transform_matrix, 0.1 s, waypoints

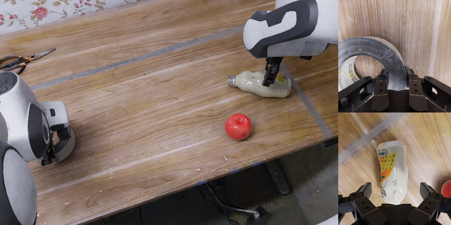R 507 -414 106, 0 0 -100, -82 57 0, 85. L 493 237 47, -2 0 -100, -100 0 2, 27. Camera 53 57 891, 47 -17 -87, -34 -94 0
right matrix: -0.568 -0.823 -0.001 0.507 -0.823 0.568 -0.005 -0.414 0.005 -0.002 -1.000 0.106; gripper: 0.085
left matrix: 0.002 -1.000 -0.022 0.493 -1.000 -0.002 0.001 0.237 -0.001 0.022 -1.000 0.047; gripper: 0.027

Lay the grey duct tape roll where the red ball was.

right matrix: -0.561 -0.828 -0.002 0.512 -0.828 0.561 -0.005 -0.415 0.005 -0.001 -1.000 0.087
left matrix: 0.004 -1.000 0.003 0.475 -1.000 -0.004 -0.006 0.215 0.006 -0.003 -1.000 0.073; gripper: 0.000
